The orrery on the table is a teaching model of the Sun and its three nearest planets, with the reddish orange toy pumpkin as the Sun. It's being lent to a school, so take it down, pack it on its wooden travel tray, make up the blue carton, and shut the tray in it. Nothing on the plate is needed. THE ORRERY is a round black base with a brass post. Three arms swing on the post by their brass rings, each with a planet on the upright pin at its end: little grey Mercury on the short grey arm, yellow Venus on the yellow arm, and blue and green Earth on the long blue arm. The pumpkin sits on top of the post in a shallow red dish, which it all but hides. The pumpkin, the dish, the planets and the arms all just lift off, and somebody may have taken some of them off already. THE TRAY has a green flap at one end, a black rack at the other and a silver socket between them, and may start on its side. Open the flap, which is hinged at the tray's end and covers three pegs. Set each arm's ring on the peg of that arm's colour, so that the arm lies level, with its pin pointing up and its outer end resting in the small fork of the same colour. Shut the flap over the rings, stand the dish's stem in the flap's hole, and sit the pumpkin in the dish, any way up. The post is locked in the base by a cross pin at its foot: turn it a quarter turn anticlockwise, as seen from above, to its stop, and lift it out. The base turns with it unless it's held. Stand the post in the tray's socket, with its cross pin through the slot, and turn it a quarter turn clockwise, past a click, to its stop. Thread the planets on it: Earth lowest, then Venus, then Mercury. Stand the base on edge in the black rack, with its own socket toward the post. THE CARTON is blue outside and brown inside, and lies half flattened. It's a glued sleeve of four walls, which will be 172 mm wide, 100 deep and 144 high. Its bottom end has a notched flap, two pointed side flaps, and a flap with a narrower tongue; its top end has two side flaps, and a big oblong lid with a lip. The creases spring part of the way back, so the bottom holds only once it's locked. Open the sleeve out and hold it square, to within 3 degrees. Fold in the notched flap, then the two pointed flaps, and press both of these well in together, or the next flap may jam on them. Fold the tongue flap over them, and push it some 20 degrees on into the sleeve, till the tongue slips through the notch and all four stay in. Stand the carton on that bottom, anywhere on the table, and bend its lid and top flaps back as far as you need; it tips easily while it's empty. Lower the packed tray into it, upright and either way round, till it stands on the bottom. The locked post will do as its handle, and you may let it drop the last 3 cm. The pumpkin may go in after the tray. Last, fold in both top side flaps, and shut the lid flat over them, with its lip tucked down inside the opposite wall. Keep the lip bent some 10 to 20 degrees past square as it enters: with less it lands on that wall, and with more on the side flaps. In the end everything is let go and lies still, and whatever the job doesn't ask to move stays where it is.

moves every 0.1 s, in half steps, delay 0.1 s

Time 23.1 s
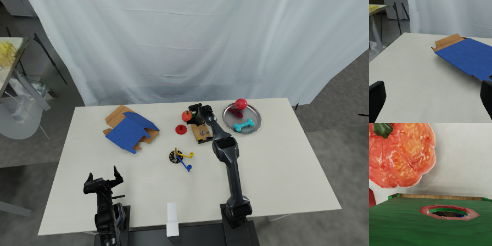C556 R528759420491597524595501530000 L411722328467524591594503533100

R491500505490500495500
R491496513500500496500
R488492517504500498500
R491494511
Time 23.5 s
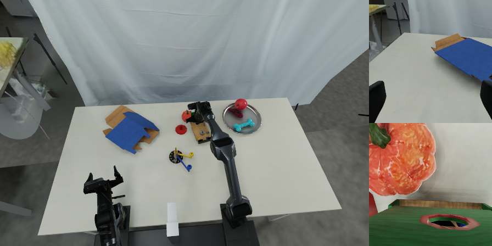C556 R527759422492597522595501530000 L411722328467524591594503533100

R494496503
R504488478
R512478455
R517458443
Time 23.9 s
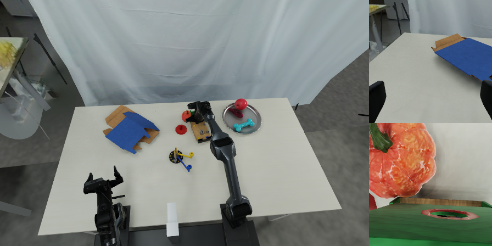C556 R528758419492597521595501530000 L411722328467524591594503533100

R517442443506500499500
R515424447510500501500
R515416449512502501500
R511440469510502501500
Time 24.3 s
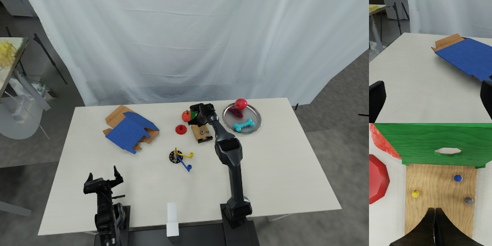C556 R530747410491597524595501530000 L411722328467524591594503533100

R507468485
R504494496
R504502496
R504502498
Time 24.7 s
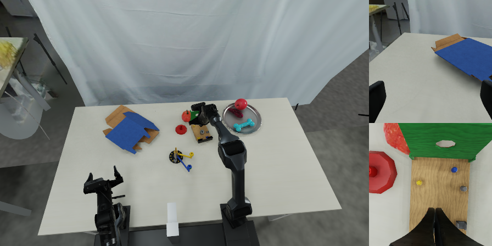C556 R531743408490596527595501530000 L411722328467524591594503533100

hold
hold
hold
hold
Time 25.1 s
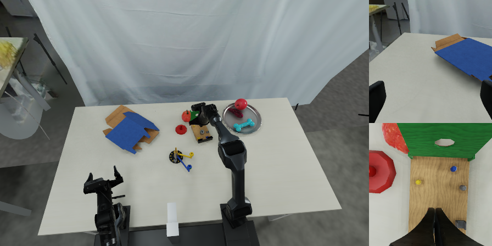C556 R531743408491596527596501530000 L411722328467524591594503533100

hold
hold
hold
R510516479504500502537
R520530462508500503537
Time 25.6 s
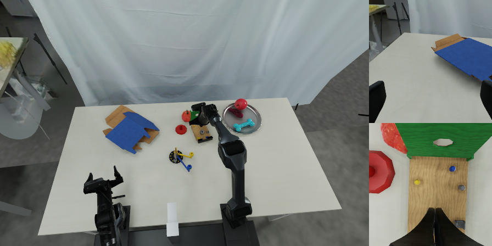C556 R532744407491596527596500529010 L411722328467524591594503533100

R526538458512500503527
R518528474512500503508
R509526495510498503500
R501524506506498503500
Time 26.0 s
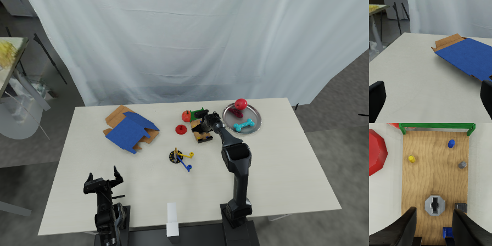C556 R535750401491594531596500528037 L411722328467524591594503533100

R499526510
R499526508
R499528506
R499528506
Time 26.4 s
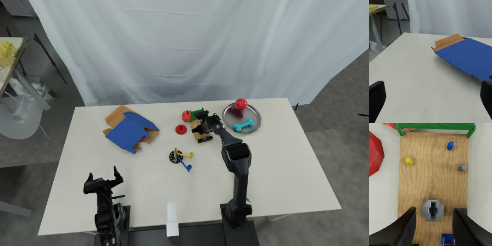C556 R535752402490594533596500529037 L411722328467524591594503533100

R497526506
R497526508
R497526508
R497522508
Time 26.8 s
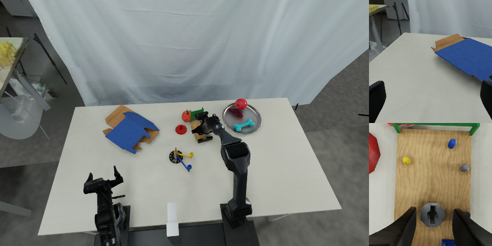C556 R535755403490594533596500529037 L411722328467524591594503533100

R497514508
R497508506
R497504506502500502477
R497504506502500502477
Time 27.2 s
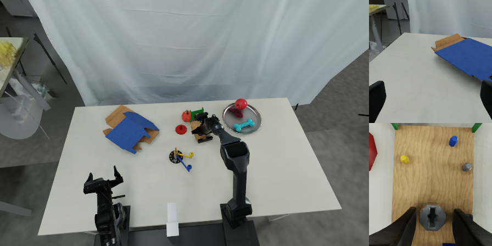C556 R535757403490594533596500529027 L411722328467524591594503533100

R497504506502500502487
R498504504500498502490
R498504504500498500490
R498504504502500500490
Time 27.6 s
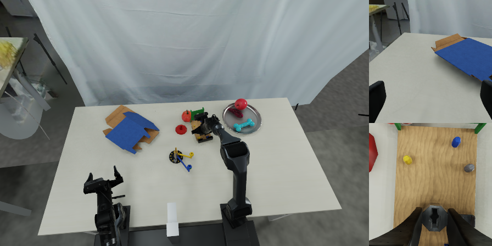C556 R535757403490594533595500530025 L411722328467524591594503533100

R498504504
R498504504
R498504500
R498504500
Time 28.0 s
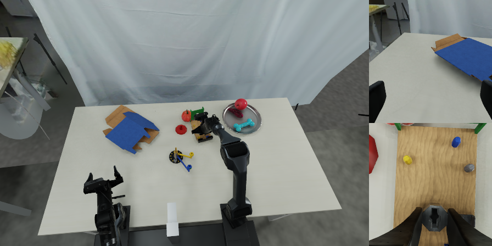C556 R535756404490594534595500530025 L411722328467524591594503533100

R498504498
R498504498
R498504498
R498504498
R498504498
